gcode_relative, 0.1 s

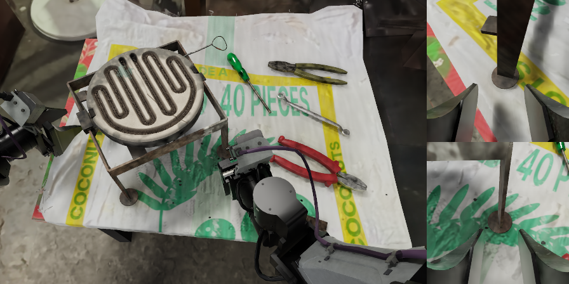R 327 -44 67, 91 34 -23, 36 -93 8, 37. L 427 313 46, 75 -62 -21, -66 -74 -15, 51. Camera 79 8 621, 45 -2 -89, -1 -100 2

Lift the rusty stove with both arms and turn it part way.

T1 G91 G1 X0.0 Y0.0 Z0.0 A0.1 B-0.1 C-0.1 S36.4
T2 G91 G1 X-0.4 Y-0.2 Z0.1 A-0.2 B0.0 C0.0 S49.7
